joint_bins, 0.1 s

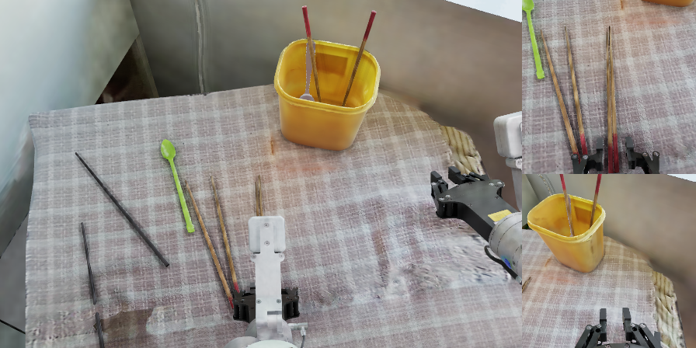R joints -1 66 -26 -129 79 22 -39, 437 -239 159, 81 15 -57, 15 -99 -4, 19. L joints 5 3 41 -115 -50 53 68, 355 16 33, 61 -6 -79, -9 -100 1, 27. Camera 140 52 853, 44 -6 -90, -14 -99 0

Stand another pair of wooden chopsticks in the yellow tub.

128 128 128 128 128 128 128 72 128 129 129 130 129 126 127 104
